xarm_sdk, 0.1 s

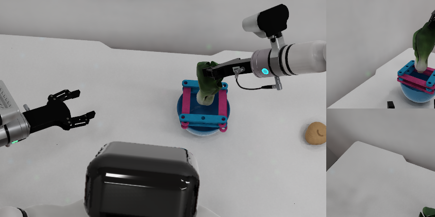R 440 -89 283, 27 67 -69, 65 -65 -38, 4. L 354 195 233, 60 -70 -39, -76 -65 0, 61. Camera -74 -33 1055, 47 4 -88, 9 -100 0
right.set_servo_cartesian([440.0, -88.8, 283.3, -151.1, -37.8, 26.3])
right.set_gripper_position(53)
left.set_servo_cartesian([354.2, 195.2, 232.7, -179.5, -67.1, -49.7])
left.set_gripper_position(841)

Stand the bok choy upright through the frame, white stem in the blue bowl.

right.set_servo_cartesian([439.1, -87.8, 254.4, -150.8, -37.5, 26.0])
right.set_gripper_position(0)
left.set_servo_cartesian([354.2, 195.1, 232.7, -179.6, -67.2, -49.6])
left.set_gripper_position(846)
